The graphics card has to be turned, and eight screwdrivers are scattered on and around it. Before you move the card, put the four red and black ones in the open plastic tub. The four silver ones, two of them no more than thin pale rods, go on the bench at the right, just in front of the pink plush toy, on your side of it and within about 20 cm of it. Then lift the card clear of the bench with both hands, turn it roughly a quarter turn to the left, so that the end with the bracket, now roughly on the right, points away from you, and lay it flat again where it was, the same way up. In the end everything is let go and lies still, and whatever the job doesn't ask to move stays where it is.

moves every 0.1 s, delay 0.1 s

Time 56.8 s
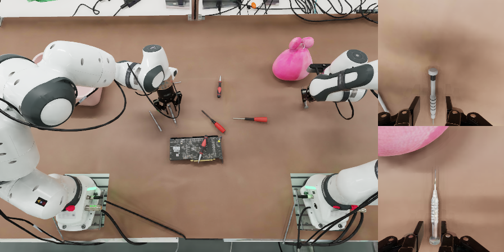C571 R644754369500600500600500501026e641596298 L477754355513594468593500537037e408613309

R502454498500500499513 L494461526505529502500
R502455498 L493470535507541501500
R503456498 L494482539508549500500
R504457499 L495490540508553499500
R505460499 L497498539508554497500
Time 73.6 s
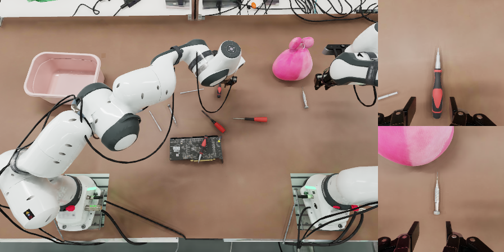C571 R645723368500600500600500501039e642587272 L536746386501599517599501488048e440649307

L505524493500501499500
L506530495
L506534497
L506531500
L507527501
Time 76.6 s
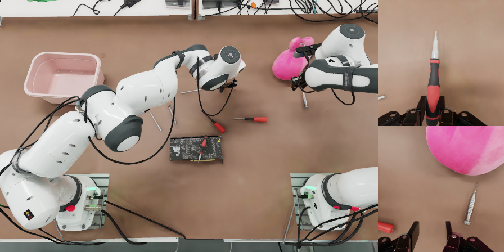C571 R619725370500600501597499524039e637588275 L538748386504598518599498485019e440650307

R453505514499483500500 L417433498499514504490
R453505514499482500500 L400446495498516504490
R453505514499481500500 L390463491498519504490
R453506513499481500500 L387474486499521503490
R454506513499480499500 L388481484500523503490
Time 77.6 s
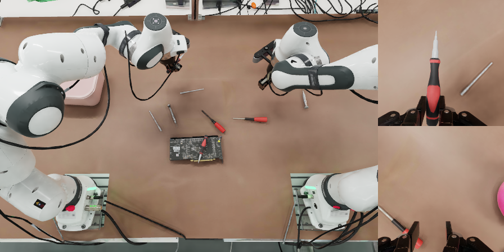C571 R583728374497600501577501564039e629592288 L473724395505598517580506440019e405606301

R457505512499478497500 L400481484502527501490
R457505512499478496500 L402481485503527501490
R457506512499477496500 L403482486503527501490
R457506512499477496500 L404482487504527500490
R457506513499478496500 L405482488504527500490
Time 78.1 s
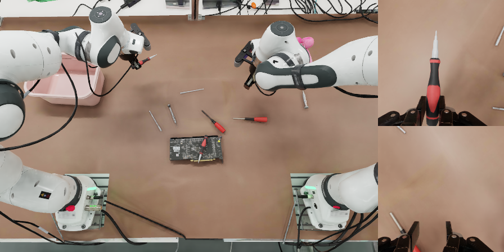C571 R566729376497600501557501582039e624596294 L434720397509598516555508417019e389597293

R457506513500478496500 L405482489504526501490
R456506513500479496500 L406482490504525501490
R456506513500479496500 L407483490504524501490
R456506513500479496500 L409483489503522500490
R456506513500479496500 L410484489502521500490
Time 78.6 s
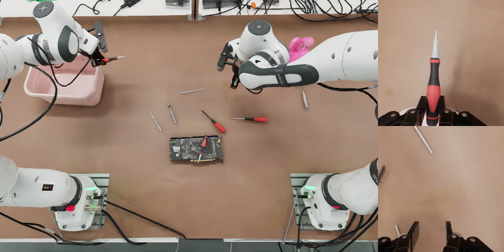C571 R549730378497600501534500594039e619601301 L396716400513598517525513404019e380593287

R456507513500480496500 L412485490502519500490
R456507513500481496500 L414486493502518499490
R456508514500481496500 L425496496501516499490
R456508514500482496500 L434507498501513498490
R455510514500483496500 L452528500500510498490
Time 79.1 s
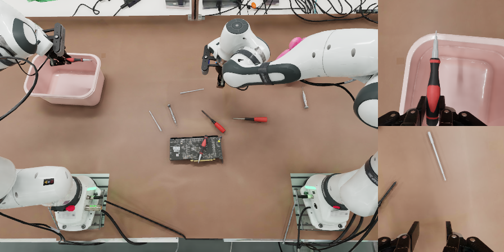C571 R532731380497600500511500599039e612609308 L359713399515597516503516401019e373594287

R455511514500483496500 L466545502500507498490
R455513514501484496500 L483563502500505498490
R456515514501485496500 L494573504
R457519514501487496500 L501571503
R458522513501487496500 L504563503
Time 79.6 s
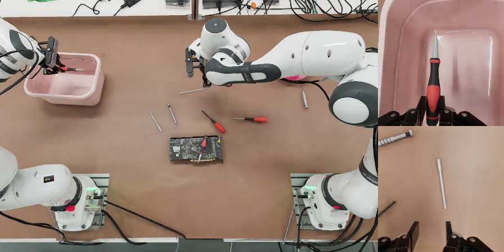C571 R515734382496600499492501600039e604619314 L347733399517597515497515401019e368600299

R462528513501489496500 L504546503
R467532512501490496500 L503533503
R478531511502493496500 L502520502
R487528510502495496500 L502512501
R495519508502496495500 L502506500
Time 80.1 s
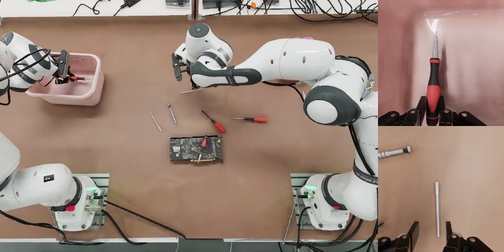C571 R503743384496600498482501598039e596632318 L347753399517598514496514401019e365608311

R498510507503497495500 L503502500
R500503506503497495500 L503499500
R501501505503497495500 L504497500
R501501504503497495500 L504496499
R502502503502497495500 L504495499
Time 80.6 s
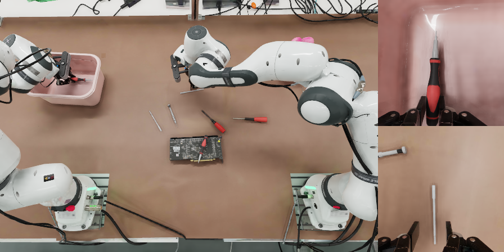C571 R502746385496600498481501598039e594636319 L347755399517597514496515401019e365610312

R501503502502498496500 L503495499
R500503502 L503495498
R500503502 L502496497
R501501502 L502496496
L502496495
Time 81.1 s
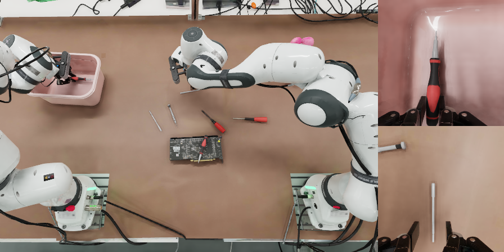C571 R502747386500600500478500598039e593637319 L347755400519597515496516401019e364610312

L501496495
L501497495
L501497496
L501498498
L500500499
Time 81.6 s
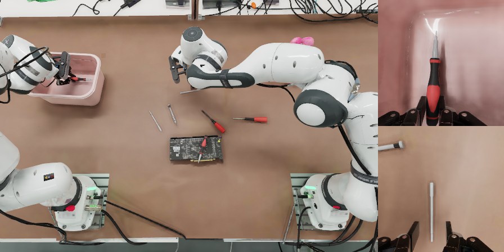C571 R502747386500600500479500598039e592638319 L348754399519597515496516401019e364609311

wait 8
R500499498
R500499498
hold
hold
hold
hold
R499504497 L500499501
R498507496 L500496501
R496517495 L500496501500500500515
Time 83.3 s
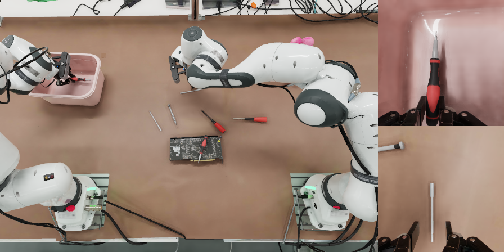C571 R502747386500600500479500598039e593638319 L348754399519597515496516401019e364609311

R493527495500499500500 L500496501500500500515
R492532497 L500496501500500500515
R491535500 L500496501500500500509
R491532504 L500491501
R491528506503499502500 L500487501
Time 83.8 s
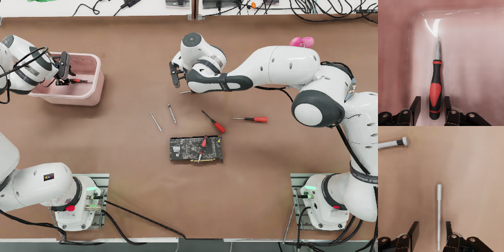C571 R502754383501600497478503598039e592640319 L348753399519597516496517401034e364608310

R491521508503500502500 L500474500
R491517509503500501500 L501463498
R492514509503500501500 L501447495
R492512510503500501500 L501436493497499501500
R491511511504500501500 L502430490497499501500
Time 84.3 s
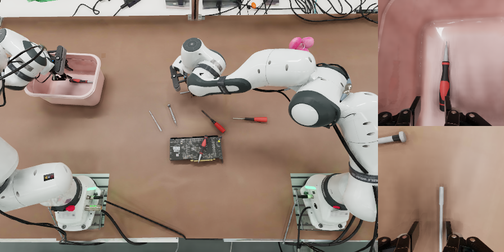C571 R502759382501600497478503598039e591643320 L347743402519596518495519402034e366604305

R491510511504500501500 L504428488497499501500
R491509511504500501500 L514435482496498501513
R491509511503499501500 L522443476496496502513
R491509510503499501461 L536459468496494503513
R492508509503499501461 L547472461496493503500
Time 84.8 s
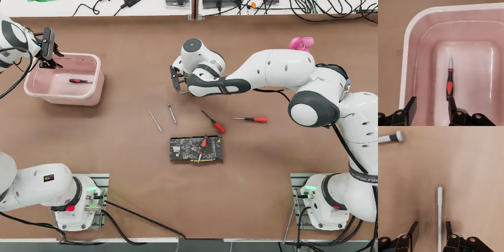C571 R502760383501600498479502598039e591643320 L352717401520596518497519402046e370595291

R494506506502499501462 L554487455495491503500
R496503504501500501477 L557496453496490503500
R500504502500500500492 L556503455497488504500
R501504501500500500495 L554506457497487505500
R502499500500500500495 L553508458497486505500
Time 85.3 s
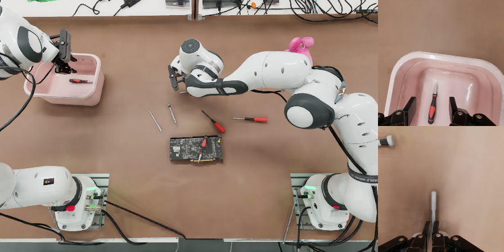C571 R500761385500600500478500598005e590646320 L371712390518597516507515401047e376590278

R502494499500500500495 L553507459498486505500
R503480498 L552506461498485505500
R504465498 L552505461499485505500
R513447496499503499495 L551505462499484504500
R524432493499507499495 L551505463499483504500
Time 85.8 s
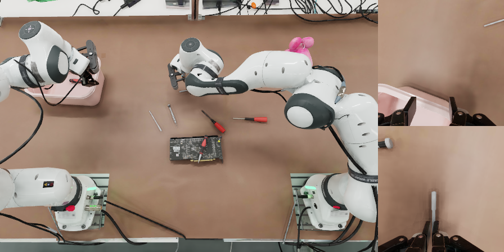C571 R499758386499600502479498598005e590644320 L397716376512598514526511404047e381589268

R549431487498514498495 L550505463498483504500
R571436480496518499495 L550504464498483505500
R595452472495525499495 L550504465499482504500
R610465468495530499495 L550504466499482504500
R618478464496535500495 L549505466498482504500
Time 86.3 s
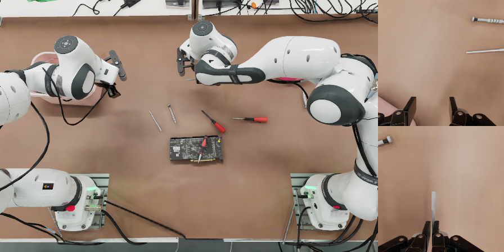C571 R512739389499600503498497600005e599627316 L420719363507599512546507412047e386589262

R621486462496538500495 L549505467498482504500
R621489461497541500495 L549505467498482504500
R619490461498543500495 L550506467497482504500
R616489462498545500495 L552506469497482503500
R613489462498546501495 L555507471496482503500
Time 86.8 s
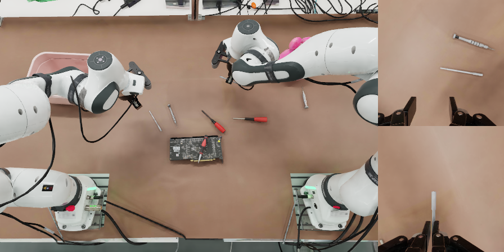C571 R552737386501600501545498589005e616607308 L441721350503599511565506424047e390589260

R612489463499546501495 L557508472496483502500
R610489464499546502495 L559509473495483502500
R609489464499545502495 L560510473495483501500
R607489465500543502495 L561510474495483501500
R605494465500540502495 L561510473495484501500
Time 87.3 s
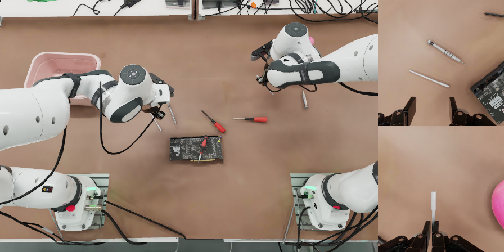C571 R591737382502600500586498551005e628597297 L463723337500600508580504440047e393590265

R602498465500538502495 L562510473495485501500
R591510465500532503495 L562510473496486501500
R581520467500528503495 L563510473496486501500
R557531470500521503495 L563511473496487501500
R538540473499517503495 L563512474496487501500
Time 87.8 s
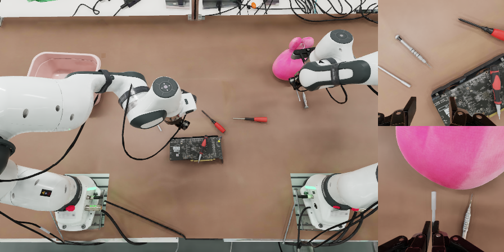C571 R628741377502600501599498514005e636594293 L485726325500600503590501456047e398593278

R518541478499511503495 L561515475497489501500
R507540482499508502495 L560517477498490501500
R503532485499506502495 L553520481499491501500
R502524486499505502495 L546521485499493502500
R501514488499504502495 L532521493500495502500
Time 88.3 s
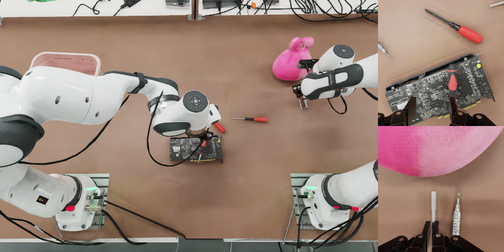C571 R635755374502600501600498505005e637598302 L507730313502600499594498467047e407600290

R501508489499504502495 L521520500501496503500
R500502490499504502495 L511515505502497503500
R500500490499504502495 L506509508502498502500
R500498490499504502495 L503504508502498502500
R500498489499504502495 L502502508503498502500
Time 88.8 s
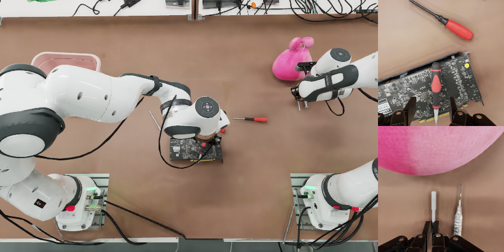C571 R635759374502600501600498505005e636600305 L514736310502600497595498469047e413606295

R500498489499504502495 L501501507503499502500
R500499488499504502495 L501502506503499502500
R501499488499503502495 L501502504
R501498489 L502502502
R502497491 L501502501
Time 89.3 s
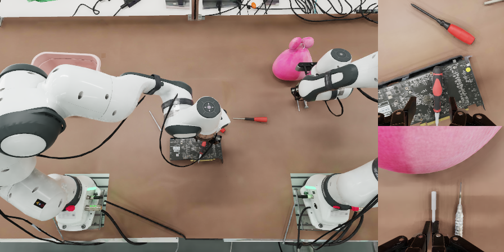C571 R635759373501600500600499502005e636600305 L514735312500600500595500470047e414606295

R502496495
R501495497
R500494499
R500494500
R500496500
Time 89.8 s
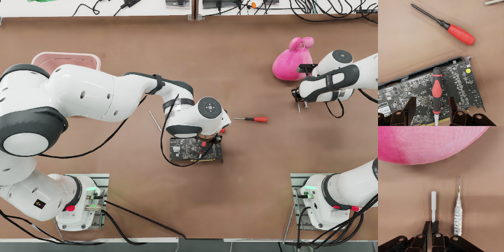C571 R636759371500600499600500501005e637600305 L514736312500600500596500470047e414606295

R500498500
hold
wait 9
R500499500 L501503499
R500497500 L502506499
R500497500500500500515 L504517498500502500500
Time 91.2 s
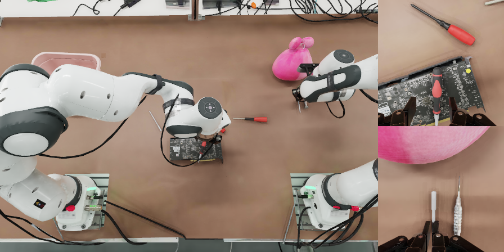C571 R635758371500600500600500502005e637599303 L514736312500600500595500470047e415607295

R500497500500500500515 L506527496500503500500
R500497500500500500515 L507535496
R500497500500500500505 L508538496
R500492500 L508534498
R500488500 L508529499
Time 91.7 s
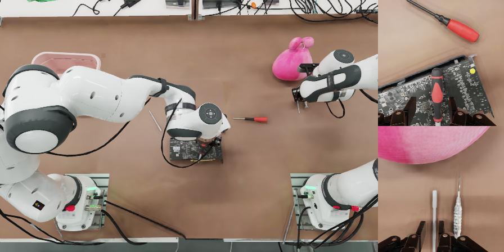C571 R635758371500600500600500502019e637598303 L514744311498600501594502467047e417610297

R499475500500500500519 L508522500
R499463498499500500519 L507517501
R493455496499500500519 L507511500499500498460
R486450495499499499507 L507507500499500498460
R475455493 L506505500500500498460
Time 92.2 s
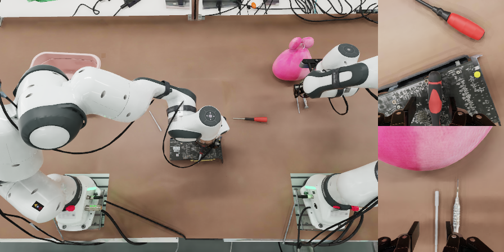C571 R635749372499600500600501502039e638595297 L514750311499600500594501467039e420613300

R466461490 L506505500500500499469
R459472488499499498500 L505505500500500499480
R457480488 L505505500500500499480
R456486488499499498500 L505501500499499499480
R457490490499499498500 L504496499
